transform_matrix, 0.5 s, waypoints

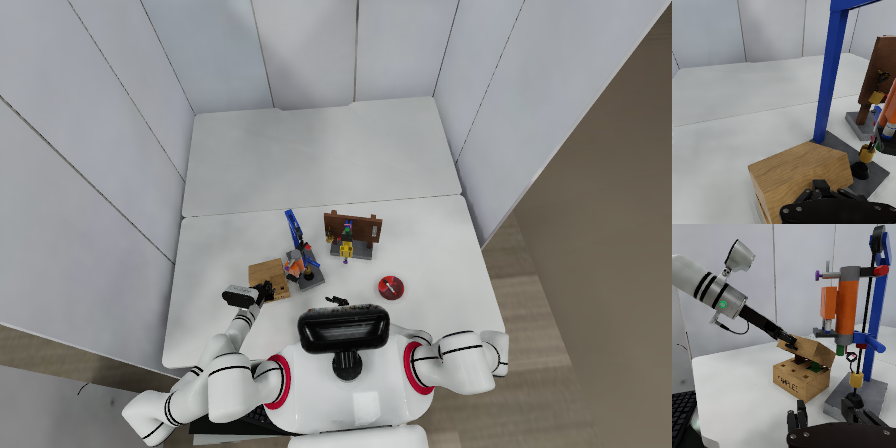R 263 42 121, 51 82 -26, 85 -53 0, 45. L 357 236 137, 78 -24 -58, -30 -95 -1, 0. Camera -112 20 1326, 49 -3 -87, -10 -100 -2
right matrix: 0.136 0.850 0.509 0.263 0.220 -0.527 0.821 0.042 0.966 0.001 -0.259 0.121; gripper: 0.045
left matrix: 0.547 -0.298 0.782 0.357 -0.181 -0.954 -0.237 0.236 0.817 -0.012 -0.576 0.137; gripper: 0.000

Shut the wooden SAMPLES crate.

right matrix: 0.135 0.850 0.509 0.263 0.220 -0.526 0.821 0.042 0.966 0.001 -0.258 0.121; gripper: 0.046
left matrix: 0.472 -0.308 0.826 0.328 -0.152 -0.951 -0.268 0.231 0.868 0.001 -0.496 0.099
